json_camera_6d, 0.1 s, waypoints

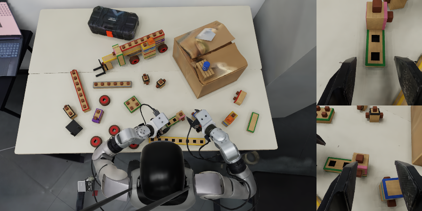R 148 40 967, -53 -50 68, 77 -62 14, 45. L 32 81 1004, 64 -19 75, 55 79 -27, 45. Camera 1034, -1 -32 -95
{"right": {"position": [0.148, 0.040, 0.967], "rotation": [-0.351, -0.602, -0.717, 0.771, -0.621, 0.143], "gripper": 0.045}, "left": {"position": [0.032, 0.081, 1.004], "rotation": [0.539, -0.583, -0.609, 0.552, 0.790, -0.267], "gripper": 0.045}}

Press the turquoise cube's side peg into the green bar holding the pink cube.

{"right": {"position": [0.183, 0.047, 0.967], "rotation": [-0.438, -0.666, -0.603, 0.737, -0.651, 0.184], "gripper": 0.056}, "left": {"position": [0.032, 0.081, 1.004], "rotation": [0.545, -0.579, -0.607, 0.547, 0.794, -0.266], "gripper": 0.047}}
